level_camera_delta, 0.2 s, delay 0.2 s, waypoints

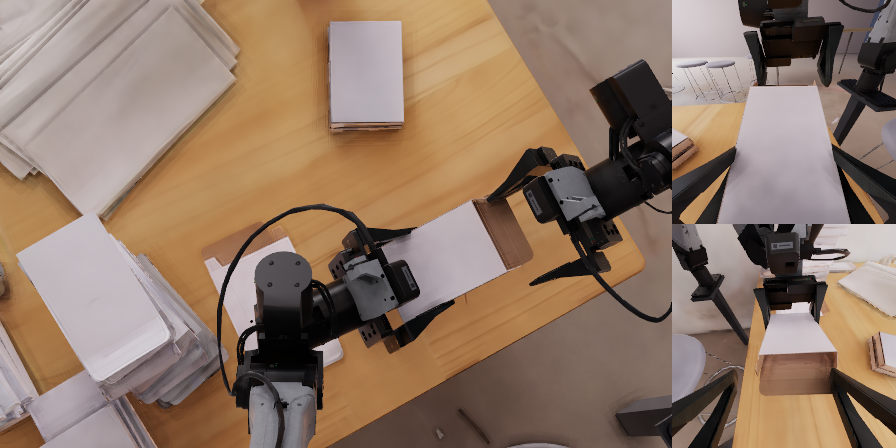R 197 1136 222, -78 50 -38, -42 3 91, 98. L 96 1173 192, 88 23 42, 43 2 -90, 86. Camera 1264, 0 98 20, 100 0 0

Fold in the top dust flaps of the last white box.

R501499505503500498501 L500511490495503499497
